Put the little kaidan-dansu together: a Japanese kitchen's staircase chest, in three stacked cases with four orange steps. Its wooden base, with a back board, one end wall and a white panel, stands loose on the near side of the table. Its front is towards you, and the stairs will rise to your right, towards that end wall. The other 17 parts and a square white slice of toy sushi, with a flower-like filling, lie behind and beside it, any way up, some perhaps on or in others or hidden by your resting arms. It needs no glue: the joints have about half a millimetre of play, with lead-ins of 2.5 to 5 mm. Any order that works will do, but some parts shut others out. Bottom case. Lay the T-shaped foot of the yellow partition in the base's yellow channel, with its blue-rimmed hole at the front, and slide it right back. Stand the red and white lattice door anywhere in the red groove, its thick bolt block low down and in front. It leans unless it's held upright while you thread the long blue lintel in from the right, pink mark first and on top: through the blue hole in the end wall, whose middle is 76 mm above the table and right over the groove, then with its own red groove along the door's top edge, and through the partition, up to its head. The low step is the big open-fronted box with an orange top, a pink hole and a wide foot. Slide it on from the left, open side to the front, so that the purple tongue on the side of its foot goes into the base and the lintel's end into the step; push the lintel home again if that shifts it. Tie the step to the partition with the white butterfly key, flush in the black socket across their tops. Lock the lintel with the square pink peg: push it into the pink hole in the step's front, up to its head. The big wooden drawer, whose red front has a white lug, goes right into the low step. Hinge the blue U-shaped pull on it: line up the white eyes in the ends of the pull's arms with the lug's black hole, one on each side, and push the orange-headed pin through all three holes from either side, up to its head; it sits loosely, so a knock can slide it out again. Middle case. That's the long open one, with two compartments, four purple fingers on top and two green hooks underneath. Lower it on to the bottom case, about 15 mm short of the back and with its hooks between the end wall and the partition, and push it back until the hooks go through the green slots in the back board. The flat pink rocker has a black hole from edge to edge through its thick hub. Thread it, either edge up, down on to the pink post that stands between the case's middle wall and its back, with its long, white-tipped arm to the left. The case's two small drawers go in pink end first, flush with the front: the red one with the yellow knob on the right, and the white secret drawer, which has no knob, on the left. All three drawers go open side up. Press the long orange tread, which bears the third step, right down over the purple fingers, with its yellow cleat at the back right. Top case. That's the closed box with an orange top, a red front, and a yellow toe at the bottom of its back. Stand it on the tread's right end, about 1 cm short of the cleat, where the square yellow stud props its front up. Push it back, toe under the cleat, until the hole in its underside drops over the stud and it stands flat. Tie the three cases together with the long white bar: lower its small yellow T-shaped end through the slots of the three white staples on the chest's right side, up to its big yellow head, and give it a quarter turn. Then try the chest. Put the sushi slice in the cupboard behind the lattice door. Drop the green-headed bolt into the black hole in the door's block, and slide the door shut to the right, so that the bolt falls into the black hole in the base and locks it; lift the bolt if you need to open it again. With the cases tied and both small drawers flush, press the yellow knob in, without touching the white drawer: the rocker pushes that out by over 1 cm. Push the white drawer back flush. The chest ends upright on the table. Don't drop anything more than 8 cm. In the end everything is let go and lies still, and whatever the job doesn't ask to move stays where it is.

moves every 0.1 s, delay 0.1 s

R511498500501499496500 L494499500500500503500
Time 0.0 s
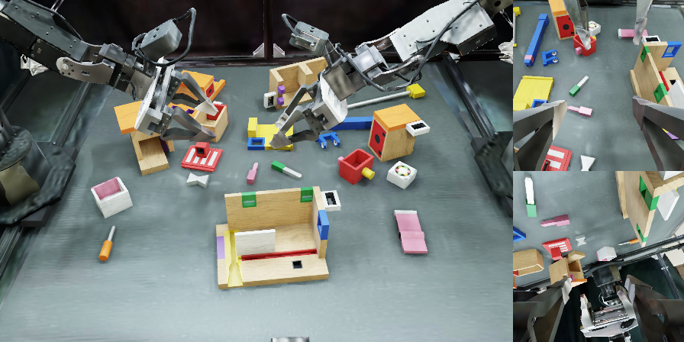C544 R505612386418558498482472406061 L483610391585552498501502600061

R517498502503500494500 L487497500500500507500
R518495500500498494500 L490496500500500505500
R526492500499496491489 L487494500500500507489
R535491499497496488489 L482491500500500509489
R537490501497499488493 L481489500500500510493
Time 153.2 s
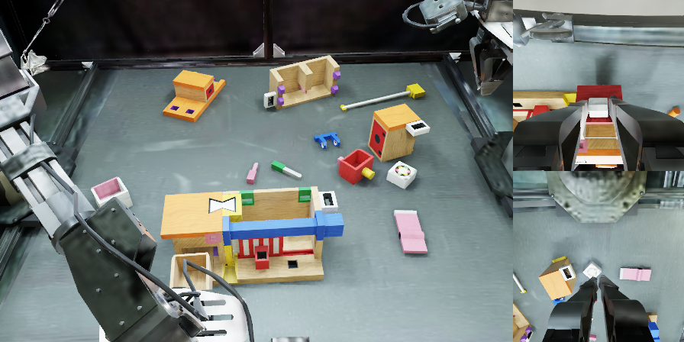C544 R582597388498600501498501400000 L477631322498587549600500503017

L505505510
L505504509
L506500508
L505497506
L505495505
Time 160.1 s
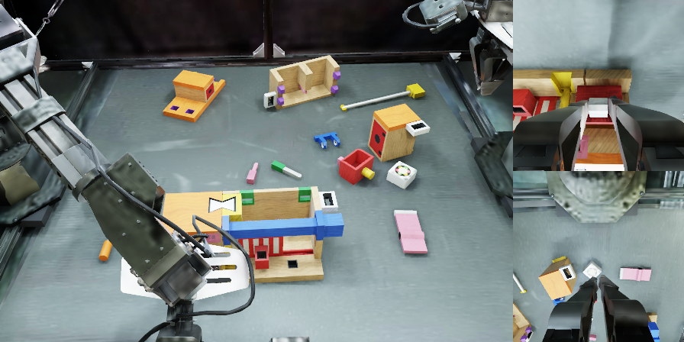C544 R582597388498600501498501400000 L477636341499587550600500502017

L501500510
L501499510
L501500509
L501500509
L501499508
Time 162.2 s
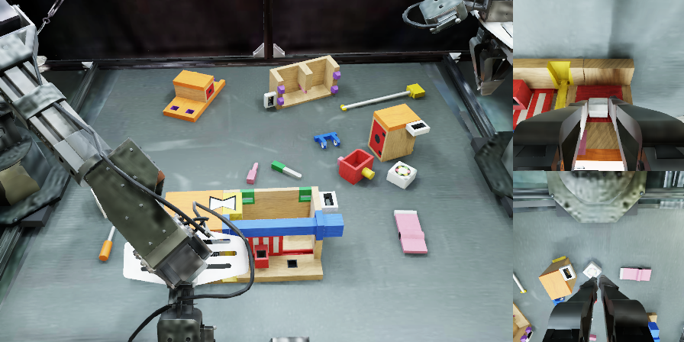C544 R582597388498600501498501400000 L477636345499587550600500501018

L500500500500500500513
L498500494
L497500493
L497500493
L498501495
L498500495
L499500496
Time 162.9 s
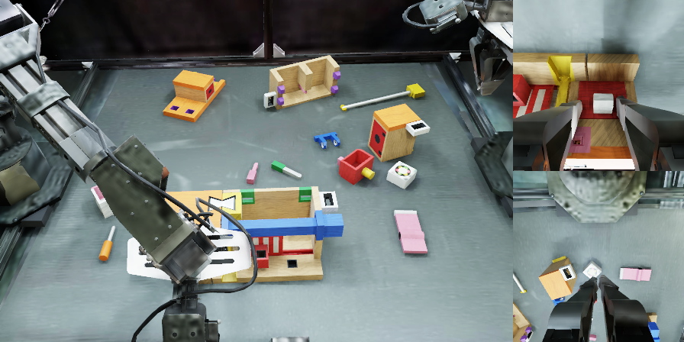C544 R582597388498600501498501400000 L478636347498587550600500503031

L499500497
hold
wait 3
R501504501500500498500 L501499496
R502508501500501497500 L501497492499501499500
R492514508501509498500 L501487487
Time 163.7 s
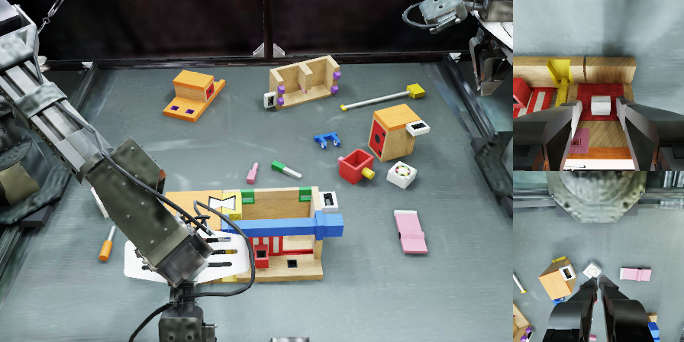C544 R582597388498600501498501400000 L477636346499587550600500502031

R481519514501516499500 L500479484
R471519520502521501540 L499471490498494498500
R468517521502522502540 L498467497497489497500
R476511515501515503540 L499475501497489497500
R476509515501515504526 L494478509497486497500
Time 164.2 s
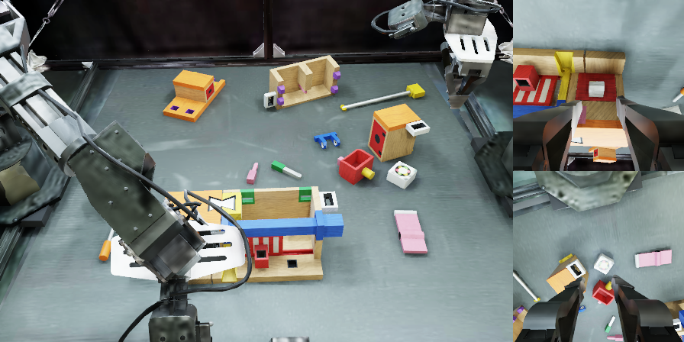C544 R573604394499600503475502403036 L476626341498588548600499507031

R472510517501518504513 L488477517496482496500
R467514521501522504505 L482474523495479495500
R465515522502523504500 L480474526495478495500
R476509516502515503500 L486484518497485497500
R476509516502515503500 L485487520497485497500
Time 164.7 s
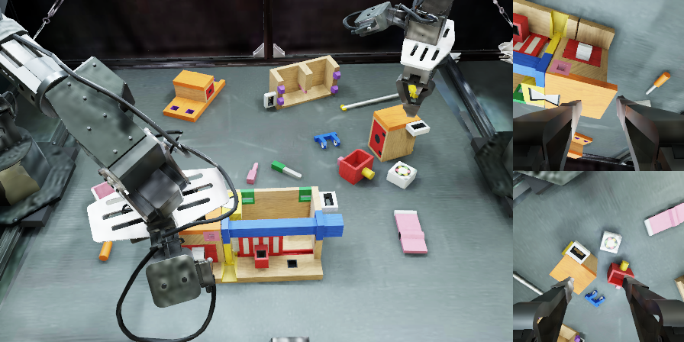C544 R562611401496600505449502414055 L470615346494591540595493531031

R472511519502518503500 L481487523496482497500
R478508516501514503500 L487490518497486498500
R477508517501515503500 L486491521497484497500
R473510518502519503500 L481491523497482497500
R478508515502514503500 L485493519497486498500
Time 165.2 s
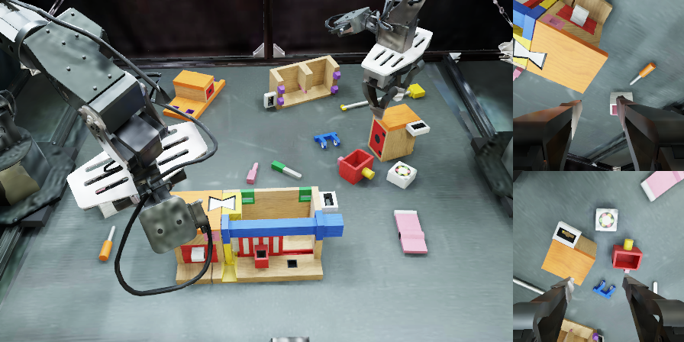C544 R554616406496600507433502426055 L464609352491594534587491548031

R477509516502514503500 L484494521497485498500
R473511519502518504500 L480494523496481497500
R478507516502514504500 L485496519497485498500
R478508517502515503500 L484497520497485497500
R474512519502519503500 L480497523497482497500
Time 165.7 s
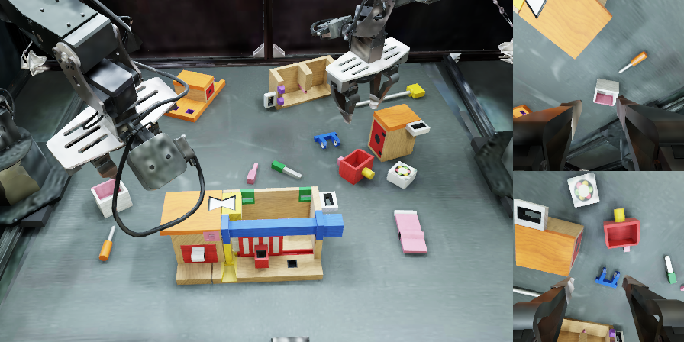C544 R543623412496599510415502447055 L455603361491596525573489568031

R480508516502514503500 L484499519498486498500
R481512516502514504500 L484499521497485498500
R479517517502518504500 L479500524496482498500
R483521516502515503500 L475499529495478497500
R489521513502509503500 L474499530495477496500
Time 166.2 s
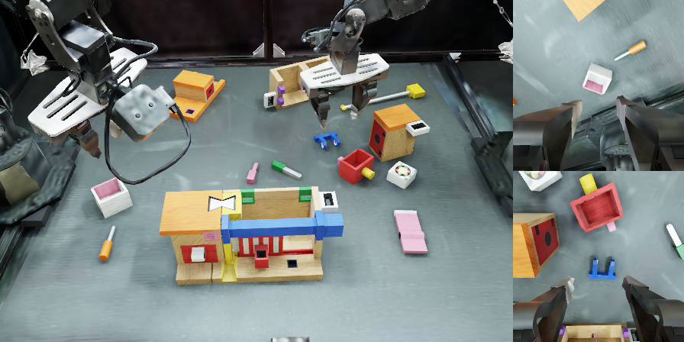C544 R535632418498599512405501469055 L446600369492598516555490583031

R494511508502504503500 L473501530496477497500
R497502505501502502500 L473501530496477497500
R500497503 L475502528496479498500
R501496503 L479504524496481499500
R501496503 L483505519497484500500
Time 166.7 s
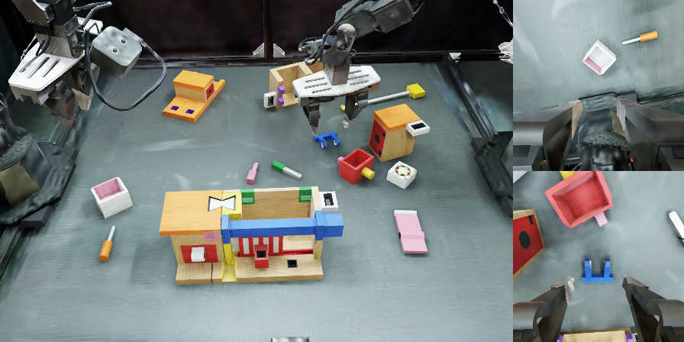C544 R533637419497599513403500474055 L434597382498600506526495596031

R500495503 L489506512498490501500
R501495503 L491505510499492502500
R500495502 L492505510499492502500
R500497502 L493505510499491503500
L494505509499492503500
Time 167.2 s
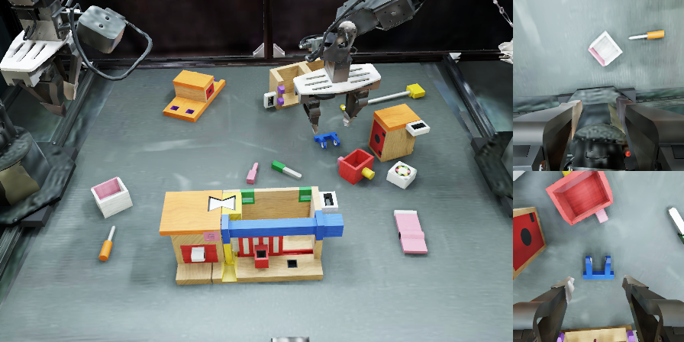C544 R533636420496599513403500475055 L429597386502600502514498599031

L495505508499493503500
L495505507499494503500
L495505507499494503500
L495506507499494503500
L497506505500496504500
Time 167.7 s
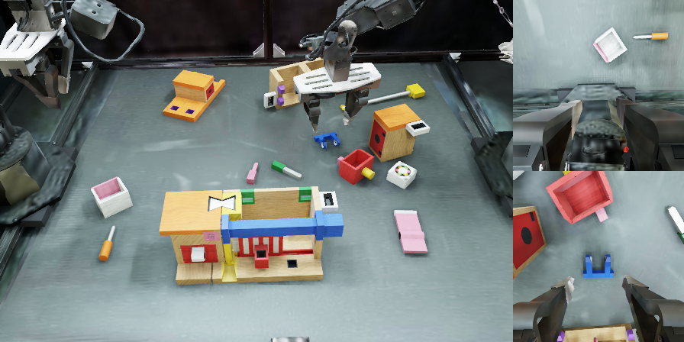C544 R533636420496599514403499475055 L426595389504600500504500600031

L500507503500498504500
L501507501500499505500
L501507501501499505500
L501507501501499504500
L502507501500499504500
L502505501500499503500
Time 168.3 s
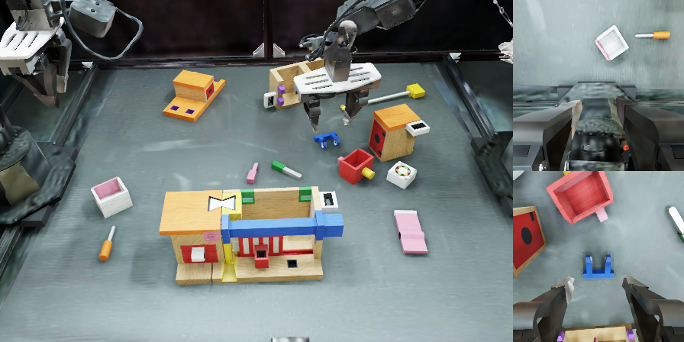C544 R533636420496599514403499475055 L425596390503600500503500600031

L501504501
L501502501
hold
hold
hold
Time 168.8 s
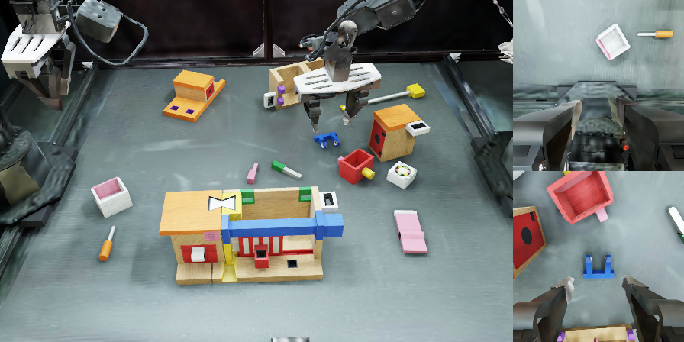C544 R533636420496599514403499475055 L425597390501600500502500600031

hold
R500503500
R499506500
R500507500
R500509501
R500510501
R500510501
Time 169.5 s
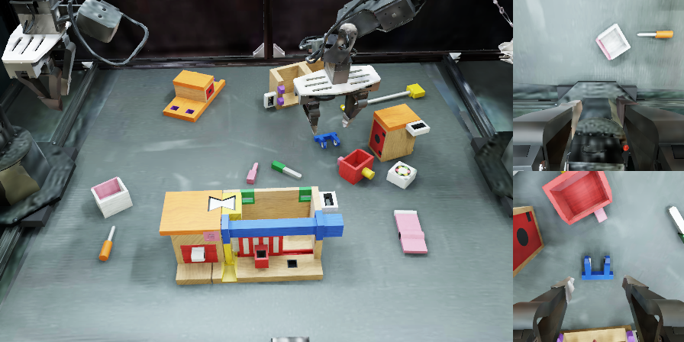C544 R533637420495599514403499475055 L425597390501600500502500600031

R501510501
R501510501
R501510501
R501510501
R501511501
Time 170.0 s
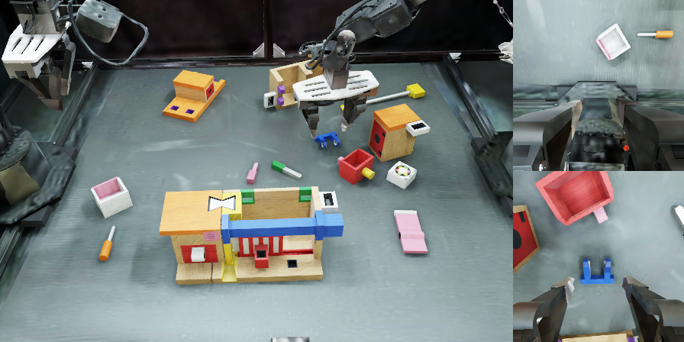C544 R533640421495599514403499475055 L425597390501600500502500600031

R501510501
R501510501
R501511501
R500510502
R501509501
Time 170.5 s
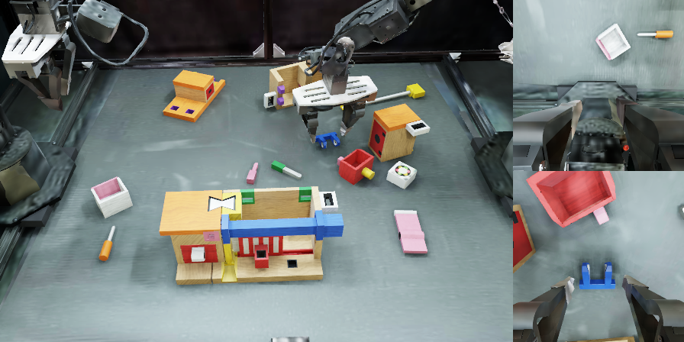C544 R532643421495599514403499475055 L425597390501600500502500600031

R501509501
R501509501
R501509501
R501507500
R501505500
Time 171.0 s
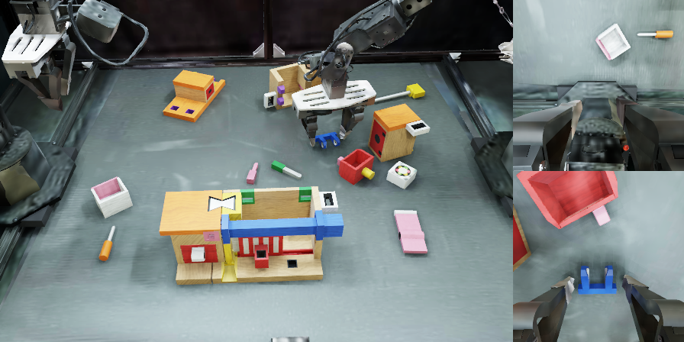C544 R532646421495599514403499475055 L425597390501600500502500600031

R501504500
R501503500
R501504500
R501504500
R500500500
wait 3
R499500500500500500460
R499500500500500500460
R498499499500500501460
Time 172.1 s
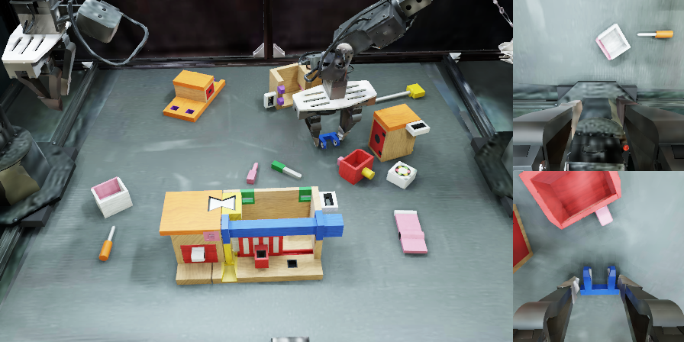C544 R533646422496599514403500475041 L425597390501600500502500600031

R498499499500500501462
R498499499500500501462
R498499499500500501462
R498499499
R498500499
R498499499
R498499499
R498499499
R494495499500500502490
R491491499500500503490
R491482499501500503490
R493473499501501503490
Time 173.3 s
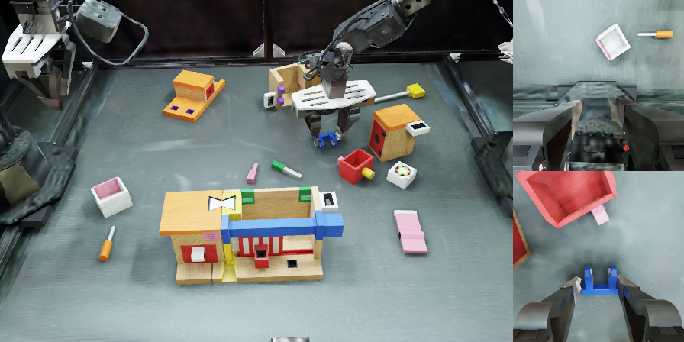C544 R532645422495599513403499476039 L425597390501600500502500600031

R495474498501505502490
R495479498500510502490
R497488499500515501490
R498492501500518500490
R498493504500520500490
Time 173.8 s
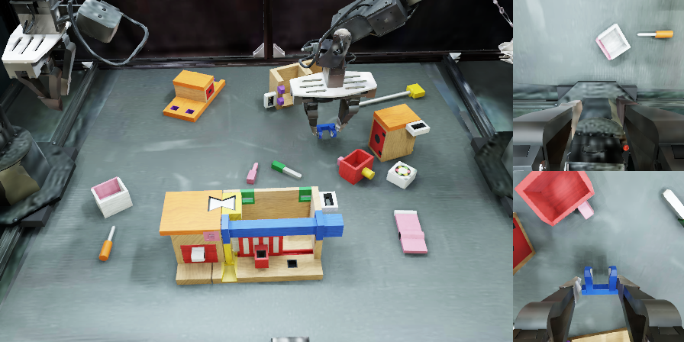C544 R532640422497599514400498491039 L425597390501600500502500600031

R497494506500521500490
R497496507500521500490
R497497507500520500490
R498497506500520500490
R498497507499521500490
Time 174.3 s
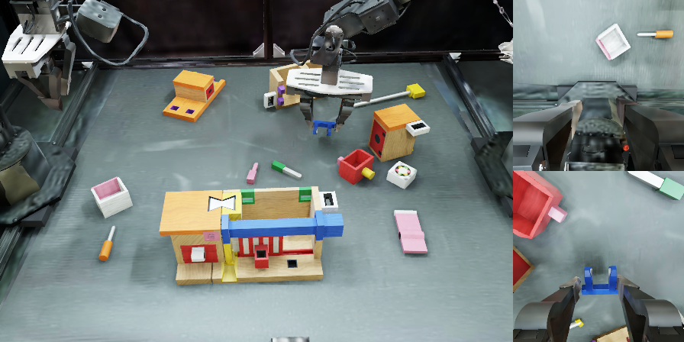C544 R531639423502599514403498524039 L425597390501600500502500600031

R498498507499521500490
R498499507500521500490
R498499507500521500490
R498500506500521500490
R497500507500521500490
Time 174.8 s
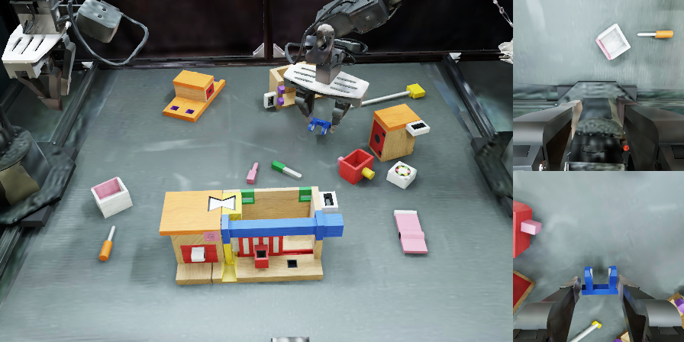C544 R530640425506599512414499551039 L425597390501600500502500600031

R497500506499522500490
R498500505499522500490
R498501505500521500490
R499502504500521500490
R499502503500521500490
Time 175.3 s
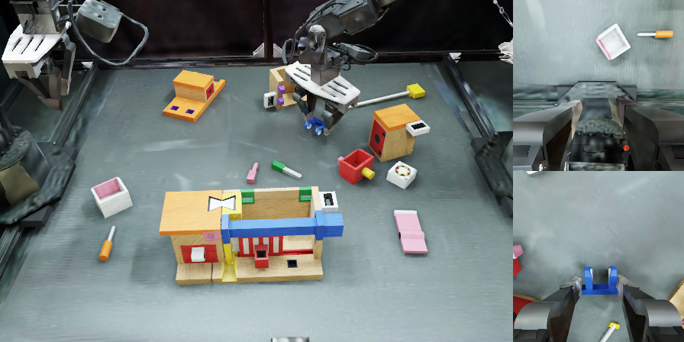C544 R529642426510599509439499579039 L425597390501600500502500600031

R499500502499514500490
R500498502500506500490
R500497502
R500496502
R500496503
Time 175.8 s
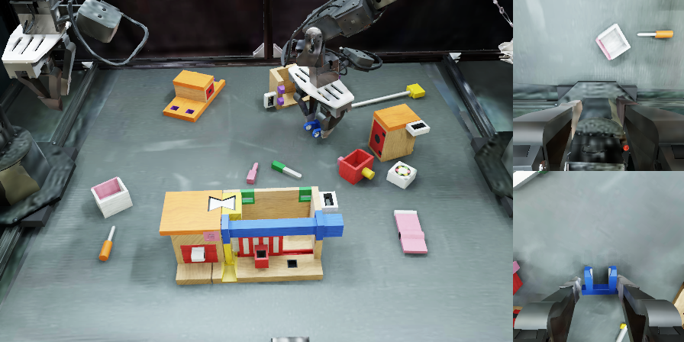C544 R529643426511599507451500587039 L425597390501600500502500600031

R500496502
R500497502
R500497502
R500497502
R500498501
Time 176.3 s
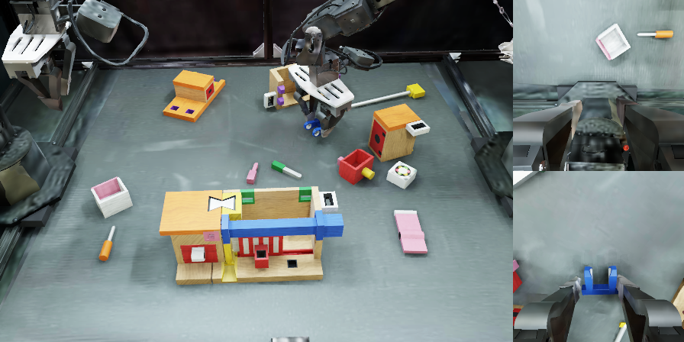C544 R529643427512599507451500587039 L425597390501600500502500600031

R499498500
R499498500
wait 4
R502501499
R504503499499500499490
R506504498
R507508498
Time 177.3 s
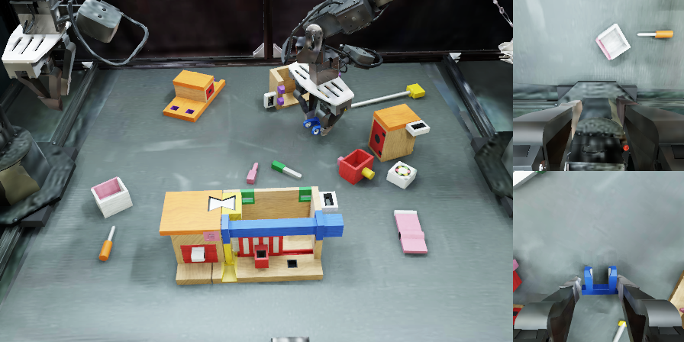C544 R529642427511599507452499587039 L425597390501600500502500600031

R507510498
R507510498
R508512498499500497490
R507513498499500496490
R505514498499500497490
R501512499
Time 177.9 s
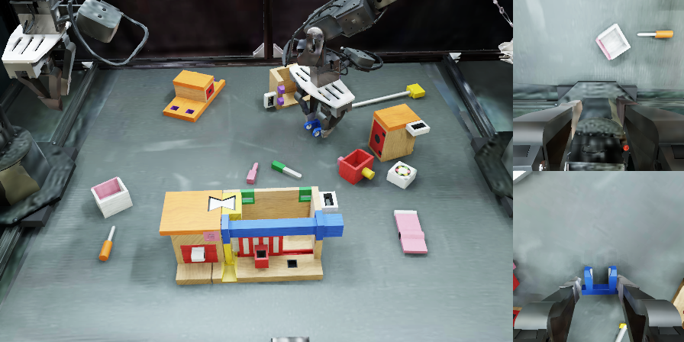C544 R529644427511599507452499588039 L425597390501600500502500600031

R501510499
R501508499
R501506499
R501505499
R501505499
R501505499
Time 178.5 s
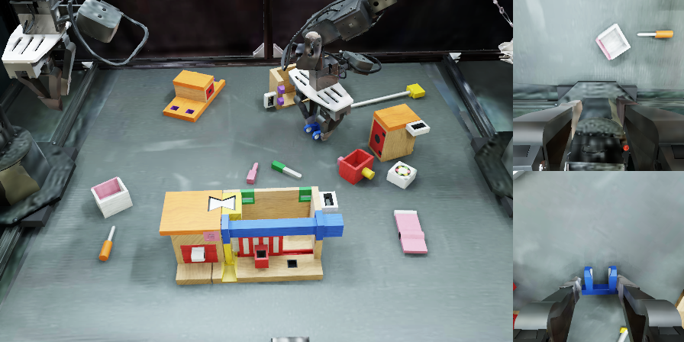C544 R529645427512599507452500588039 L425597390501600500502500600031

R501504499
R501502499
R501502499
R500500500
hold
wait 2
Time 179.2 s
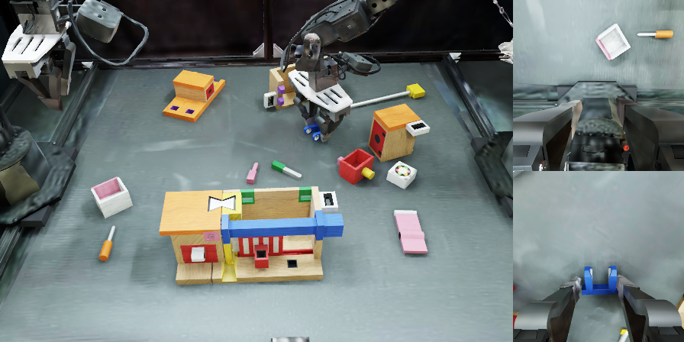C544 R529646427513599507452500588039 L425597390501600500502500600031

hold
R500501500500500500514
R500501500500500500512
R501501500500500500510
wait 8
R499498498500499501500
R498496496
R497484495500498501500 L501500500
R496472495 L503500500
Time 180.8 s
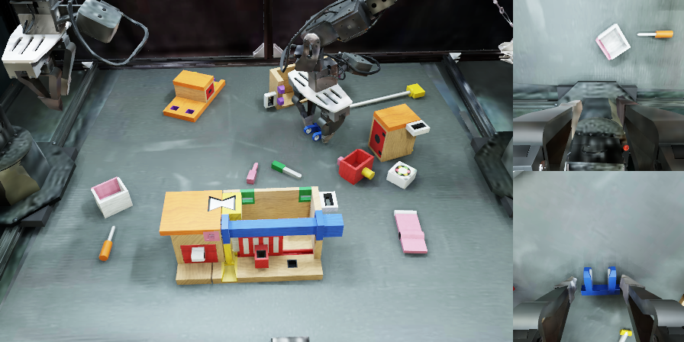C544 R529646428512599507452500588049 L425597390501600500502500600031

R496466495500493501500 L516505505501498498500
R496467494500488502500 L530509510502495495500
R496476495501489502500 L527507510502496495500
R500482495500489501500 L529507511502495494524
R505485495500487500500 L534508511501494492524
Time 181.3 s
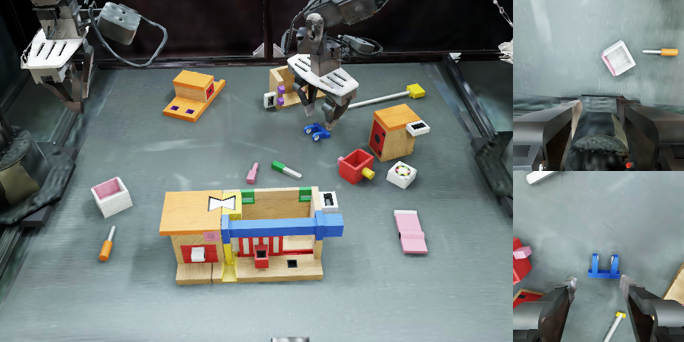C544 R530637426512599507444501583049 L433600393504600502498498600037

R509487495500486500500 L540510513502493491513
R511488494500485500500 L541510514502493491500
R511487492500484500500 L541511514502493491500
R510487492500485500500 L539511514502494491500
R510488491500484500500 L539510514502494491500
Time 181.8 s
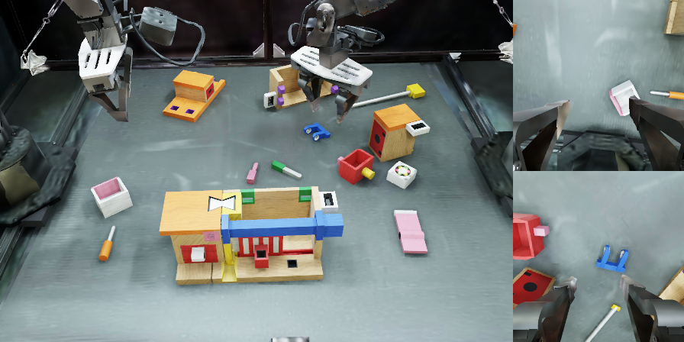C544 R533632424511599508428502569049 L448607398514599505491497599055

R511489490500484500500 L540509514502493491500
R511489490500484500500 L542509514502493490500
R511489490500484500500 L543508514502493490500
R511490490499484499500 L543508514502493490500
R512490489499483499500 L543507515502493490500
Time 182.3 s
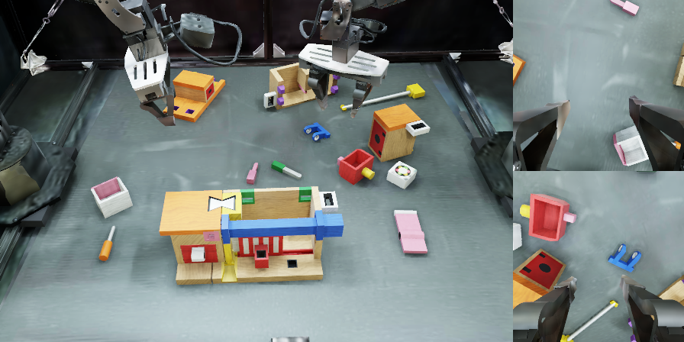C544 R538628421509599509414503551049 L464613403523597509482495598055

R512490489499484500500 L543507515502493490500
R511490489500484500500 L543507516502493490500
R511491489500484500500 L543507515502494490500
R512491489500483499500 L543507516503494490500
R512491489499484499500 L543506515503494490500
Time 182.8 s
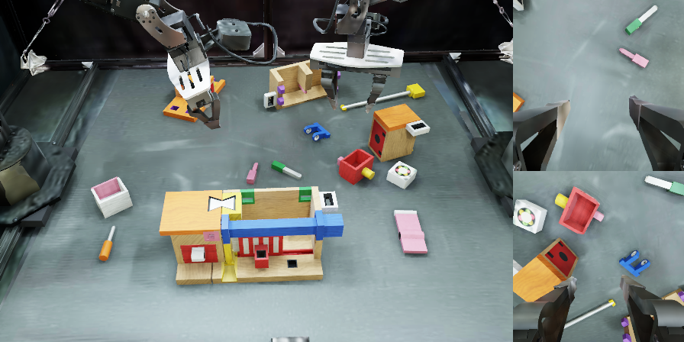C544 R542624418507599509405504532049 L479619408531594513473495596055

R512492489499484499500 L543506515502493490500
R512492489499484500500 L543505515502493489500
R512492489500484500500 L543505516502494489500
R512492489500484500500 L544504516503494489500
R512492489499484499500 L543504516503494490500
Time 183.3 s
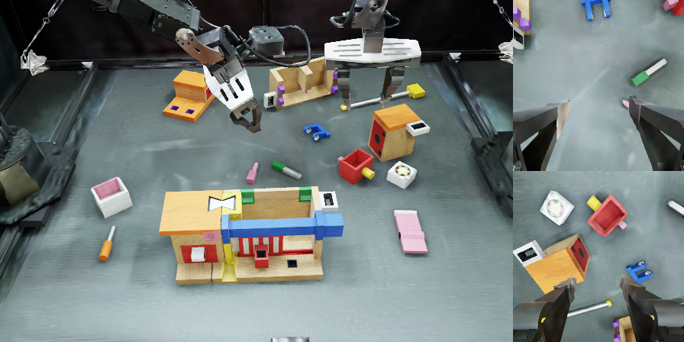C544 R547620414505599509400504507049 L497627414541589520463496593055

R512493489499483499500 L542505516503494490500
R512493489499484499500 L542504516502494489500
R512492488499483500500 L542505516502494489500
R513492488499482500500 L541506517503494489500
R512494490499484499500 L534504514503496491500
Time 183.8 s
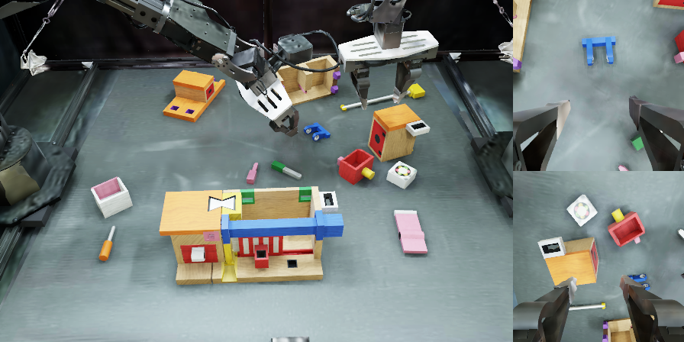C544 R553617411503600509402505483049 L514635420548584527454498589055

R513493488499483499500 L527502511502498493500
R515492487499480499500 L522503510501499494500
R517490484499477499500 L516497508501499495500
R518490485499477499500 L510491506501499496500
R518490485499477499500 L507486503500499496500
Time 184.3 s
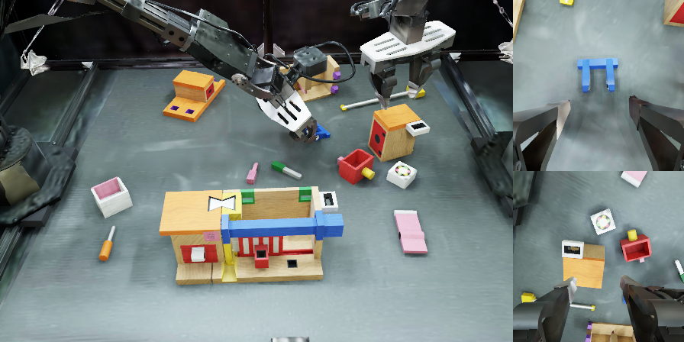C544 R559612406501600508411504455049 L521642424551581529452498588055

R518491485499476499500 L507485503500499496500
R518491485499476499500 L506484503500500496500
R518491485498477499500 L506484503500500496500
R518491485498477498500 L505486502500500497500
R518491485499477498500 L504487501501500497500
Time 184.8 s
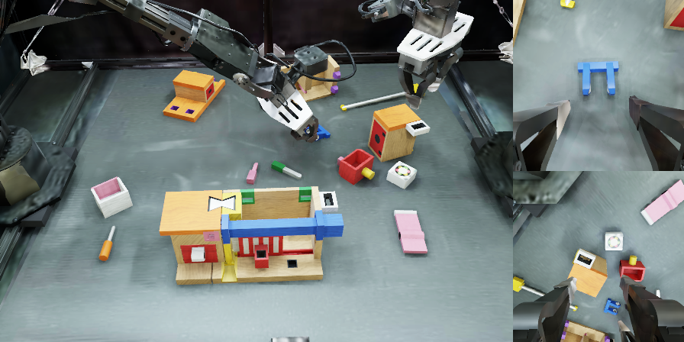C544 R567607401499600506431503427049 L522641424551581529452499587055

R518492484499476498500 L503490500
R518492484498476499500 L502494500
R518492485498477498500 L500498499
R518492485498477498500 L501498499
R516492485499478498500 L500499499
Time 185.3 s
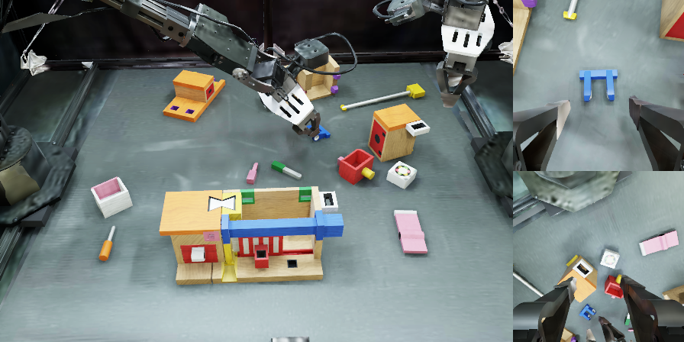C544 R574602395497600503460502408049 L523639425553579530452499588055

R514493488499481498500 L500500499
R512495489499484498500
R507498493499490499500
R506499494499492499500
R505498494499492499500
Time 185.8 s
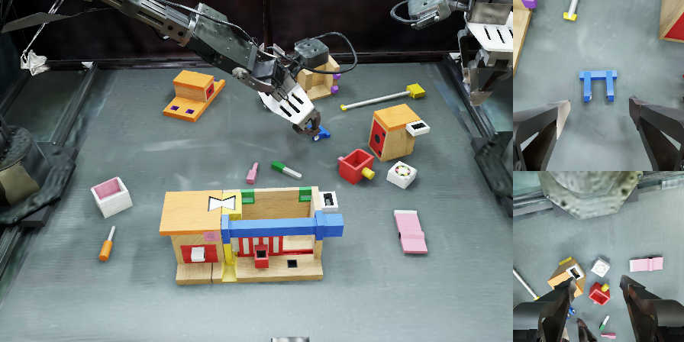C544 R579599391497600502481502402049 L523638425553579530452499588055

R506498493499490498500
R505498493499490498500
R505498493499490498500
R505498494499492499500
R502499495499495499500
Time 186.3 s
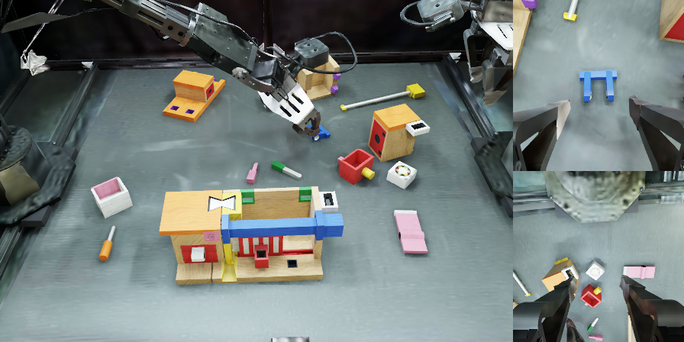C544 R582597389497600501493501400049 L523638425553579530452499587055

R500500497500497499500
R499501498
R499501498
R499501498
R499501498
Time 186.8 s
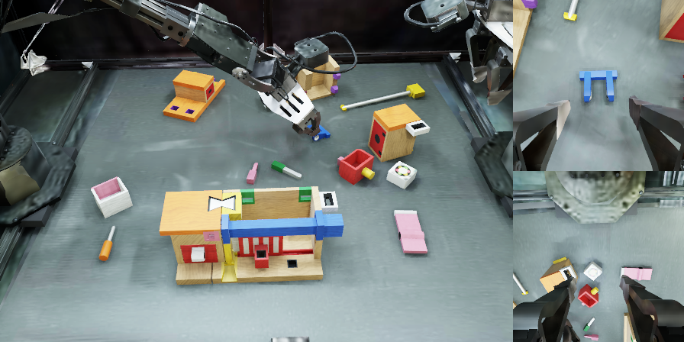C544 R583597389497600501496500400049 L523638425553579530451499587055

R499501498
hold
hold
hold
hold
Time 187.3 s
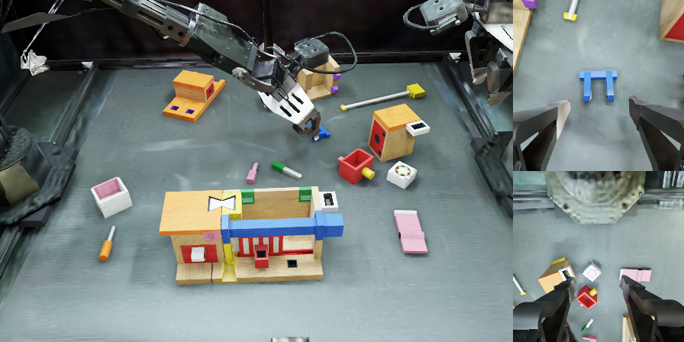C544 R583597388498600500497500400049 L523638425553579530451499587055

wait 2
L500500498
L500501494500501501500
L502503496500500501500
L504505496500499500500
L505506497
